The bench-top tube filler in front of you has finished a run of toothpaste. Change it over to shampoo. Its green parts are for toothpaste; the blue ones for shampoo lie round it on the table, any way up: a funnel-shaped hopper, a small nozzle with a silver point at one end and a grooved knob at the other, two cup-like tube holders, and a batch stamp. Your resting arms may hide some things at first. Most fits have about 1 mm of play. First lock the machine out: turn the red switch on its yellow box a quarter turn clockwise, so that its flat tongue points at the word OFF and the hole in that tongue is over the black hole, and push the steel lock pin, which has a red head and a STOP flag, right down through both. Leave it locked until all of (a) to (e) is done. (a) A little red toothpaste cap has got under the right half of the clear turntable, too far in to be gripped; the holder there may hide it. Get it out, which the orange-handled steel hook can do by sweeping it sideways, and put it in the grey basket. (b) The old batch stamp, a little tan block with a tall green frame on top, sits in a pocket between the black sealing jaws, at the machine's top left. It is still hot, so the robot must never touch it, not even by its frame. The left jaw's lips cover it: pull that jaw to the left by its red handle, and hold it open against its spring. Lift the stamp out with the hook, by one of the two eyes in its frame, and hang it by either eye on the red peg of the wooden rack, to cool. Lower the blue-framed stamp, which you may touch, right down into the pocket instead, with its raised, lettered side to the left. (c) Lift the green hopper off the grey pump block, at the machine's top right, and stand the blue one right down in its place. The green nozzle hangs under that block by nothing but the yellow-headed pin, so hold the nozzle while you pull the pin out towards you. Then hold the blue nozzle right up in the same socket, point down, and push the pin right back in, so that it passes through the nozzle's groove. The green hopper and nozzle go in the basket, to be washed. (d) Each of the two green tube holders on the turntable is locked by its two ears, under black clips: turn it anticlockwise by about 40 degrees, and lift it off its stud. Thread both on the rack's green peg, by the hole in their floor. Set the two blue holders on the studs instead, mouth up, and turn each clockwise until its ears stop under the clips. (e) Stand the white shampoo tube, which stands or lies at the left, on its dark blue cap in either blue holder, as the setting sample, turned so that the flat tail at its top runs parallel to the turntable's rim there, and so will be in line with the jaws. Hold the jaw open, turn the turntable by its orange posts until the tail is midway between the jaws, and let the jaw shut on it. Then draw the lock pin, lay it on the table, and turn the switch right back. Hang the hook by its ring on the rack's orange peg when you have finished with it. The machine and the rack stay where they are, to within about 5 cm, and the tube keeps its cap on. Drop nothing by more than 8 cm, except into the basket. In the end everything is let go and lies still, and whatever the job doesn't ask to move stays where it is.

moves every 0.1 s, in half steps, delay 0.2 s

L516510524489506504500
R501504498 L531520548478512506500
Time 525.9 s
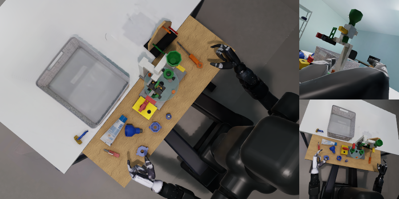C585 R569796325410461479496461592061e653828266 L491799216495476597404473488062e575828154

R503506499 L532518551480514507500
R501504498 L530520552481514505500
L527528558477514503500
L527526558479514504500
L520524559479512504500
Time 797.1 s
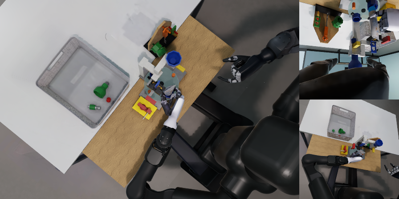C585 R569755303426564522470499404056e670727329 L521806289444525579581499558043e491791185

L505528498
L503534497
L504538495494500499490
L504538495492500499490
L503536493490500498490
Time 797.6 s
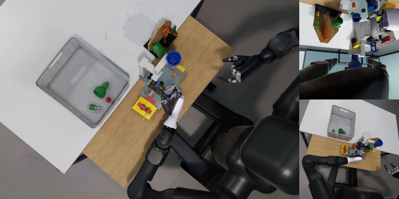C585 R569755303426564522470499404057e670727329 L522806290444522580582498558043e492792185

L503536493490500498490
L503536493490500498490
L503536493489500500490
L503536493489500500490
L503536493489500500490
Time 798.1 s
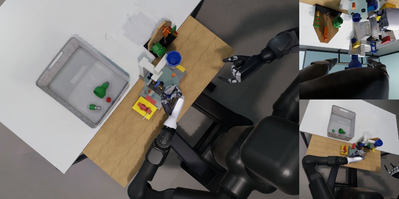C585 R569755303426564522470499404057e670727329 L522806290444522580582497558043e492792185

L503536493489500500490
L503536493489500500490
L503536493489500500490
L503534493489500500490
L503536493489500500490
L503534493489502500490
L503534493489500500490
L501516494489500500490
L499498493489500500490
L501484494491500501490
L500470496
L498472499
L499474502506500501490
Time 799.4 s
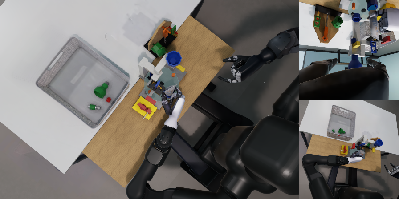C585 R569755303426564522470499404057e670727329 L522807289444529578581501558043e491790186

L499482502
L499484502
L498482504
L498482504
L499488502
L500492500
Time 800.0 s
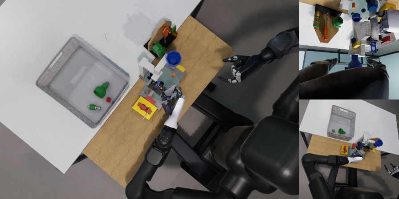C585 R569755303426564522470499404057e670727329 L522804289444528578581500558043e490789186

L500496500
hold
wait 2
L502510501500496500490
L504522500501490498490
L510530498499494497490
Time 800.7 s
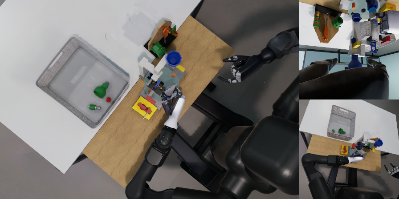C585 R569755303426564522470499404057e670727329 L521803289443526578580500559043e491790186

L510532498
L506528501
L504520500
L504524500
L503528497
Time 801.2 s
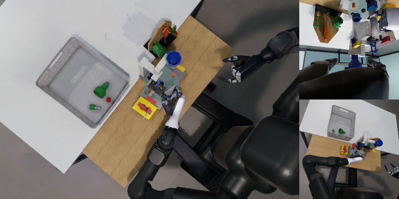C585 R569755303426564522470499404057e670727329 L522806289441525576579498562043e492793186

L503534497
L503538497493500497490
L503538497492500499490
L502534496492500499490
L502534496491500501490
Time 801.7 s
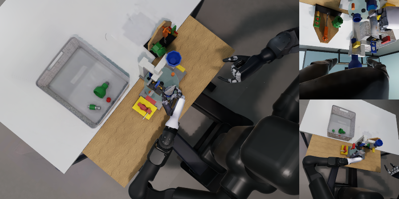C585 R569755303426564522470499404057e670727329 L522807289441523577579497561043e493794185

L502534496489500500490
L502534496489500500490
L500534496489500500490
L502534496489500500490
L502534496489500500490
L500534496489500500490
L500534496489498500490
L500534496489498500490
L500534496489500500490
L500534496491500501490
L500534496491500501490
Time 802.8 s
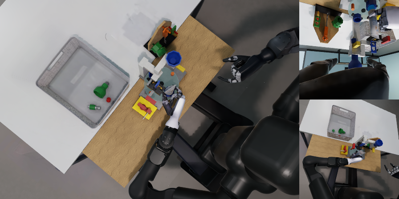C585 R569755303426564522470499404057e670727329 L522807289441523578579496561043e493794186

L498516495489498500490
L496498494489498500490
L500480496493500501490
L496464498
L498472499
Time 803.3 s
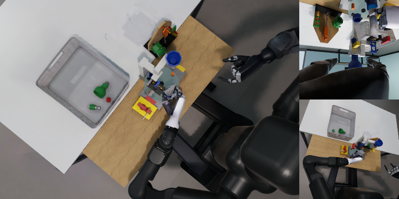C585 R569755303426564522470499404057e670727329 L522807289441528576579499562043e492793186

L500488500
hold
L501504498
L501504498
L503504499
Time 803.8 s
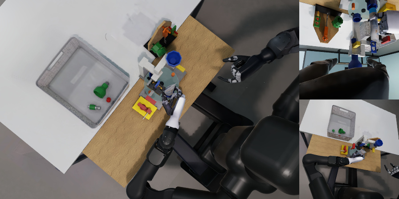C585 R569755303426564522470499404057e670727329 L522803289441527576579500562043e491791187

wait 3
L504512502502496501490
L506522501506490502490
L506530501503494499490
L509530499
L502522501
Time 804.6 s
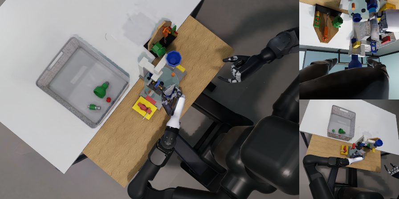C585 R569755303426564522470499404057e670727329 L522806289437525574576499565043e492793187

L502514501
L502514501
L502516501
L502518501
L503518499
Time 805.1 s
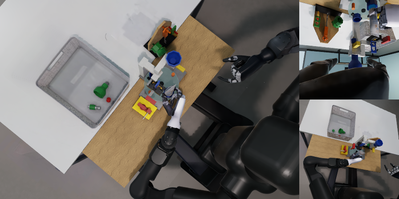C585 R569755303426564522470499404057e670727329 L522809289437525574576499565043e494796186

L503512499
L502508501
L500506500
L502506501
L502506501
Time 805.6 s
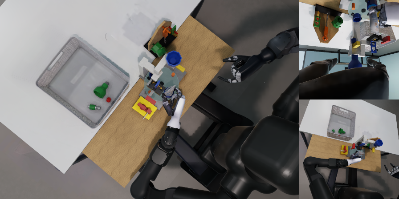C585 R569755303426564522470499404057e670727329 L522811289437525574576499565043e495797186

L500506500
L501504498
L501504498
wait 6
L500502500499500502523
L500502500499500502523
L500502500500500500518
L499492502503500499505
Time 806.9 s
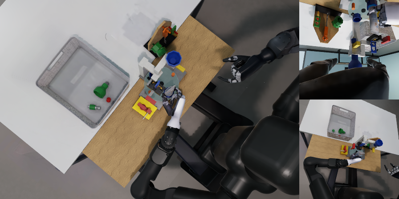C585 R569755303426564522470499404057e670727329 L523813288438525574576500564054e495797186

L498490504
L499492502
L499494502
R482524501501500498477 L511490485
R464548502504500495477 L523488471
R455560498502498494490 L530488461
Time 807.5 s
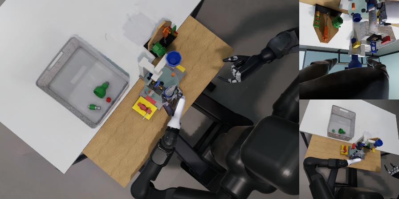C585 R568756304427563524469501405049e668729331 L523812288438525574576499564056e495797184

R456564492 L518494462499498491500
R455566494498496499500 L511496465500498480500
R456564496 L503496468500498476500
R460566498498498499500 L497494472500498474500
R461568500497500501500 L496496474501498472500
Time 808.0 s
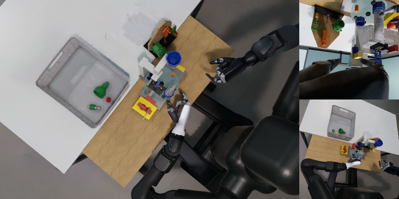C585 R558770305428564527469505405037e656740340 L528809280441531574576490565056e496798179

R462568501 L495498476502496475500
R465570500495500502500 L496498474502496475500
R464572502497502503500 L496498474501498472500
R467572501495502502500 L493498475500498474500
R466572498495504502500 L492498477500496476500
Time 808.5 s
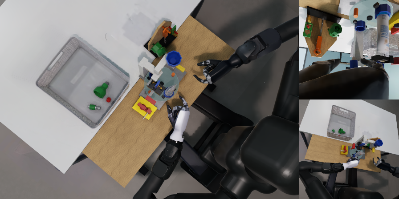C585 R549785307426561528468505405037e646754344 L528808275449544574570471565056e497799172

R466574498497506503500 L494498478500496474500
R466572498497506503500 L494496478500498474500e522518464
R465572496495508502500 L492498479500496474500e525520463
R462572497495510502500 L492498479501494472500
R466570494495508502500 L493500480500496474500
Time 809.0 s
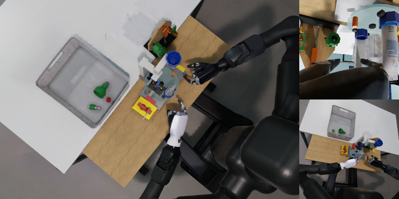C585 R540801309426558532463504407037e638770344 L527806270459554573560455566056e500801165

R465570496496512505500 L493498480500496474500
R464572498493514506500 L491496481500496474500e523514471
R466574494491514505500 L490496483500496474500e526518470
R482548492495508502500 L488496482500494470500
R494520489 L487496479501494463500
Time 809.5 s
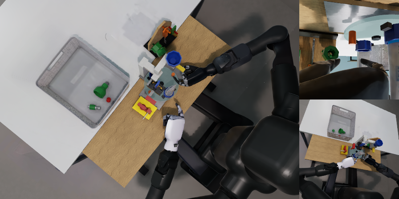C585 R531817310427556539453500412037e632784340 L525805266471562573545442568056e503803158

R497502497 L483492479501494461500
L478494480501494463500e525512472
L475494483501492463500e526514474
L475494483500492461500
L476494485499492462500
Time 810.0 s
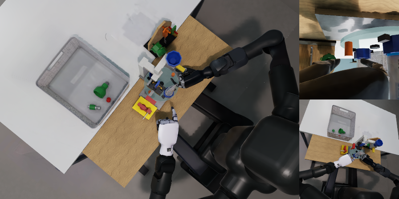C585 R531820309427557538452499412037e631789338 L521803262491568573520430568056e508804152

L471490485500492465500e516506483
L471488485501494463500e518508484
L471490485501494461500
L472492488499494462500
L474490489501496463500
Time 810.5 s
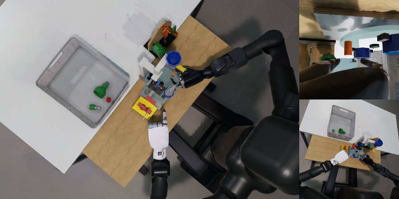C585 R531820309427557538452498412037e630789338 L515800259513567573490427568056e511805148

L472488490501496463500
L472488490501496463500
L473488493501496463500
L474488495501496463500e511510500
L478490499501496463500e512516507
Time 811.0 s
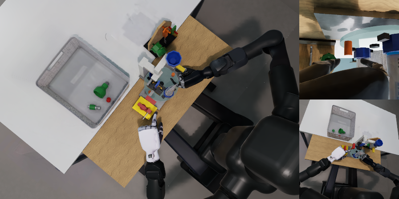C585 R531819309427557538452498412037e630789338 L510796257534557575464435567056e512805147

L481490503501496461500
L484492506502498460500
L483492510503498462500
L485492515503498462500
L488490517503498462500
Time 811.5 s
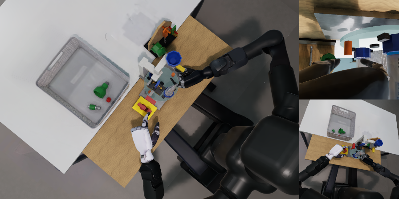C585 R531820309427557539452498412037e630789338 L505794257550541576442451565056e513808149

L491490520505496463500
L490490522506496461500
L493490527506498461500
L492490529508496462500e495508531
L494492528507496464500e489502526
